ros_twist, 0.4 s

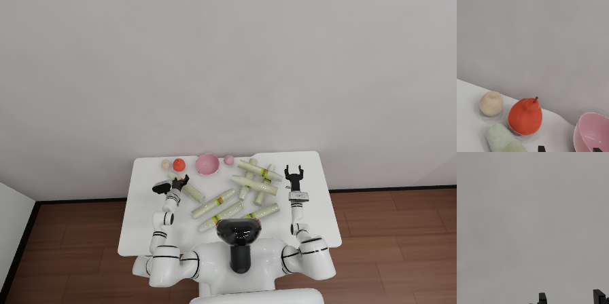R 500 -332 195, 99 -8 11, -8 -100 -2, 60. L 497 289 141, 85 -9 -52, 8 -95 30, 60. Camera -124 31 1406, 52 -1 -85, -5 -100 -2

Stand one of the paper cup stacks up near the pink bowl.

right_twist: {linear: {x: 0.000, y: 0.000, z: 0.000}, angular: {x: 0.00, y: 0.00, z: 0.00}}
right_gripper: {position: 0.060}
left_twist: {linear: {x: -0.054, y: -0.022, z: -0.001}, angular: {x: -0.26, y: 0.54, z: 0.30}}
left_gripper: {position: 0.060}
